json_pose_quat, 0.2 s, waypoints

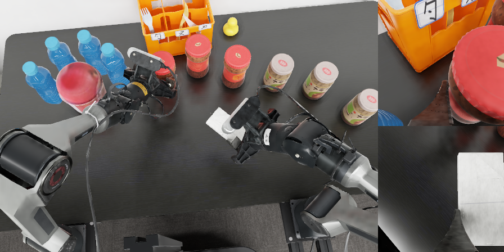R 188 -135 149, 38 37 -85, 70 -71 0, 49. L 403 33 81, 65 -44 -62, -55 -83 1, 68. Camera -46 -5 895, 34 -2 -94, -11 -99 -1
{"right": {"position": [0.188, -0.135, 0.149], "rotation": [0.106, -0.889, -0.365, -0.256], "gripper": 0.049}, "left": {"position": [0.403, 0.033, 0.081], "rotation": [0.130, 0.861, -0.257, 0.418], "gripper": 0.068}}

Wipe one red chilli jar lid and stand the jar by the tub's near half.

{"right": {"gripper": 0.034}, "left": {"position": [0.398, 0.034, 0.092], "rotation": [0.131, 0.860, -0.258, 0.420], "gripper": 0.052}}
